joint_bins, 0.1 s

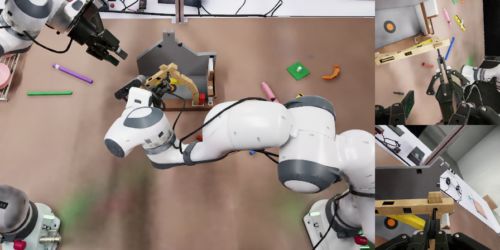R joints 74 41 -1 -82 -69 96 73, 429 59 256, 86 -36 -35, -1 -70 71, 9. L joints -13 0 -3 -118 -53 104 25, 453 200 351, -27 -73 -62, -22 -58 78, 60. Camera -188 0 1147, 45 -2 -89, -1 -100 1

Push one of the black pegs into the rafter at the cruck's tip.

127 127 128 128 128 130 126 0 128 128 128 128 128 128 128 174
